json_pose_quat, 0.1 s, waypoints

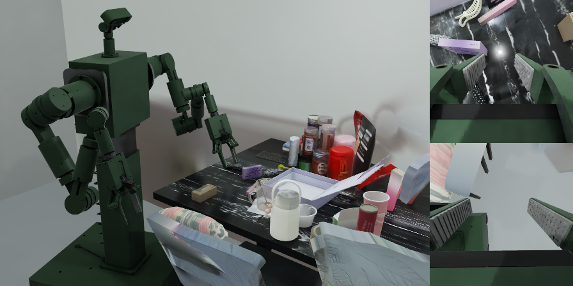R 320 -441 101, 31 -1 -95, -2 -100 0, 85. L 448 184 72, 41 -21 -89, -61 -78 -9, 50. Camera 1033 -1614 854, -32 88 -34, 94 34 0
{"right": {"position": [0.320, -0.441, 0.101], "rotation": [0.004, 0.987, -0.009, 0.157], "gripper": 0.085}, "left": {"position": [0.448, 0.184, 0.072], "rotation": [0.033, 0.915, -0.326, 0.236], "gripper": 0.050}}

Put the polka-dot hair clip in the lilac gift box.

{"left": {"position": [0.435, 0.243, 0.056], "rotation": [0.019, 0.948, -0.160, 0.276], "gripper": 0.051}}
